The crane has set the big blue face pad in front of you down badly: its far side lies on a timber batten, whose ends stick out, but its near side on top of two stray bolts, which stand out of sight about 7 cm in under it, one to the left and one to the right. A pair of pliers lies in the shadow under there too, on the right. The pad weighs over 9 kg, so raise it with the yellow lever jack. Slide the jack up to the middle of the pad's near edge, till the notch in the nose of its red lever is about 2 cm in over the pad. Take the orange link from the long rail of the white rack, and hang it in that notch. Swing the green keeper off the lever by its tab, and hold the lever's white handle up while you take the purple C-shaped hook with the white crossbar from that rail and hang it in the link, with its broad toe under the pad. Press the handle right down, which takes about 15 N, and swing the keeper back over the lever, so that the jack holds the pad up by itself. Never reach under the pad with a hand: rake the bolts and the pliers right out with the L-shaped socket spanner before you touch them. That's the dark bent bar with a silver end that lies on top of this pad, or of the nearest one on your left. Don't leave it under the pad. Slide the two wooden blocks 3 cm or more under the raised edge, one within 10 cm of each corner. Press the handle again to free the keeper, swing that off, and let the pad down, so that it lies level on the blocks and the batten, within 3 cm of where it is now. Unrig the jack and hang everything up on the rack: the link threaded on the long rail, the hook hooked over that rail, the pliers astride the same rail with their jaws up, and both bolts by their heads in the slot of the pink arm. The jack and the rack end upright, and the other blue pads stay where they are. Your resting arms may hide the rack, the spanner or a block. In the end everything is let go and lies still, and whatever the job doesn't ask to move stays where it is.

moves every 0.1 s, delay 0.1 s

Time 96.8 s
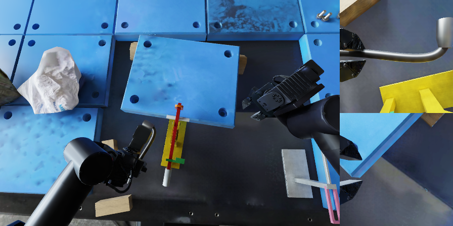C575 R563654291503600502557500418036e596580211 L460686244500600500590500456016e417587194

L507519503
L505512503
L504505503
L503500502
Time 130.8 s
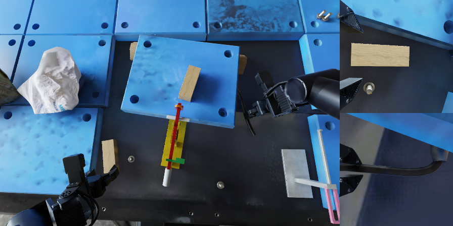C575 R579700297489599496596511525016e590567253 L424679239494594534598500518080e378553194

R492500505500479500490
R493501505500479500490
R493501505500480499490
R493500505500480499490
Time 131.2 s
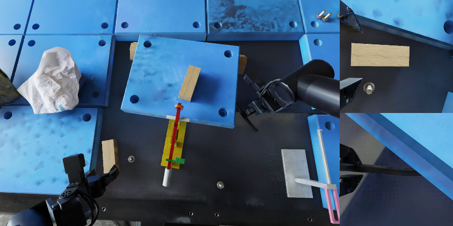C575 R575700299491599493583511555016e586566257 L424679239494594534598500518080e378553194

R493500505500479500490
R494501504501479500490
R494501502501480499490e497501500
R495501498500481499490
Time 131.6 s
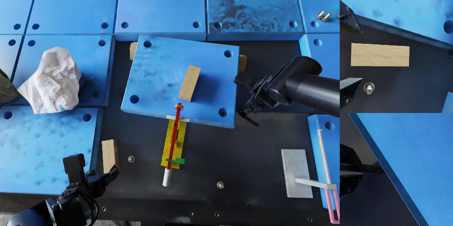C575 R574700301495600491562510578016e584566259 L424679239494594534598500518080e378553194

R492501492499483501490
R495502486499483500490
R499501485500484499490
R500501484500485500490
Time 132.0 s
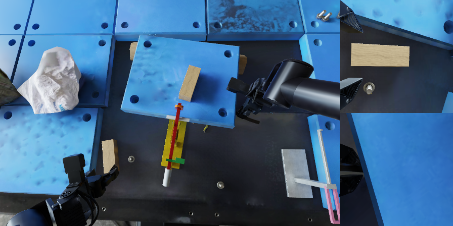C575 R571700298497599490542510590016e586565259 L424679239494594534598500518080e378553194

R499501484499485500490
R499501484499485499490
R498501484499484500490
R498501483499484500490
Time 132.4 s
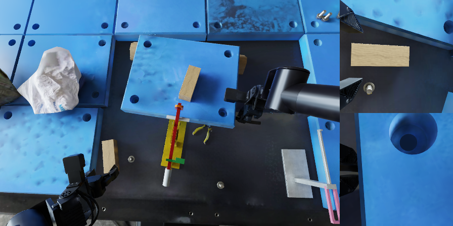C575 R569700293499599490521510597016e589563258 L424679239494594534598500518080e378553194

R498501479499498500490
R495501476500512500490
R493501475500516500490
R491501476499516500490
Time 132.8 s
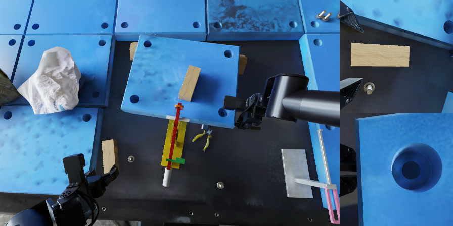C575 R568700285498599490530510595016e593563255 L424679239494594534598500518080e378553194

R491501476499516501490e511509482
R491501476500516501490e512509479
R492502474500517501490
R491501475499517501490
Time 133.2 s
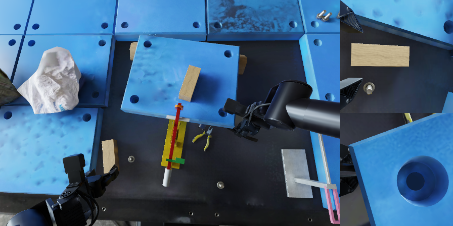C575 R565700276495599491553510584016e597565249 L424679239494594534598500518080e378553194

R492501475499516500490
R492501474500515500490
R494501470500506500490
R497501467499497500490
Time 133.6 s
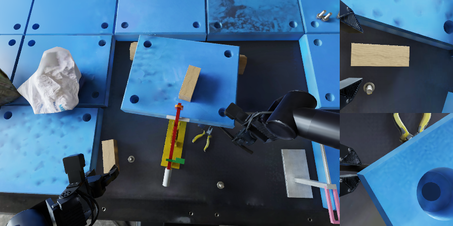C575 R562700268494599492567510573016e600566243 L424679239494594534598500518080e378553194

R497501466499493500490
R497501465499493500490
R497501462499493501490
R498502463499493501490
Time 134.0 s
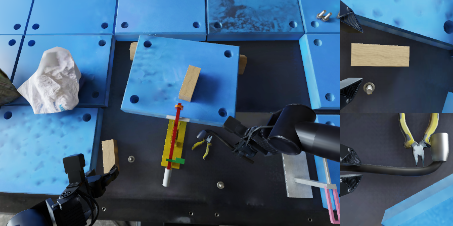C575 R561699257494600492561510578016e604566239 L424679239494594534598500518080e378553194

R499499464498493500490
R498496466499494499490e507501485
R499486479499496500490e510496487
R498477489
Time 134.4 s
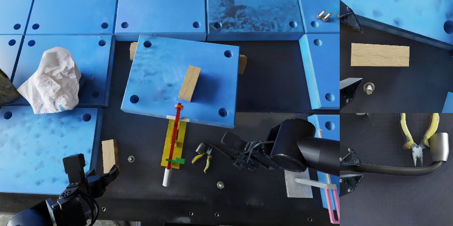C575 R560697244495599490554511584016e607565234 L424679239494594534598500518080e378553194

R499484498
R498495501
R500500499
hold
